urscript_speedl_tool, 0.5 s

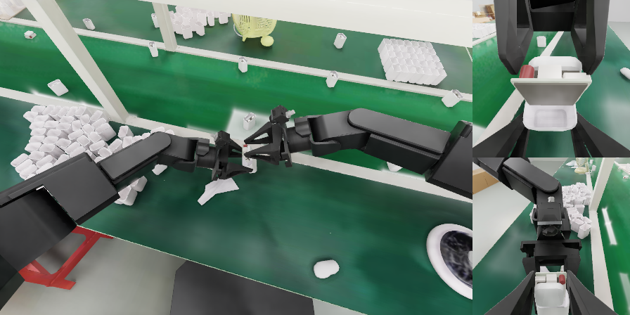R 30 417 265, -94 35 2, 2 -1 100, 34. L 30 491 266, 96 26 0, -1 1 -100, 42. Base. Camera 593, 0 87 50, 100 0 0

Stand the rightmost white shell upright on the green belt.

speedl(in_tool([-0.003, 0.000, 0.007, 0.00, 0.00, 0.00]), a=5) # right
rq_move(196) # right
speedl(in_tool([-0.004, 0.005, 0.002, -0.01, 0.00, -0.01]), a=5) # left
rq_move(178) # left
set_base([0.000, 0.000, 0.000])
